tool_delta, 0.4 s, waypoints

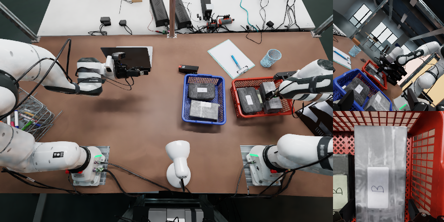R 677 861 373, 5 100 0, 100 -5 7, 89. L -105 645 445, 100 0 0, 0 -71 -70, 88. Camera 933, -2 95 32, 100 2 0

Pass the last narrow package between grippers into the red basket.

R497500378500500500501 L500500500500500500501
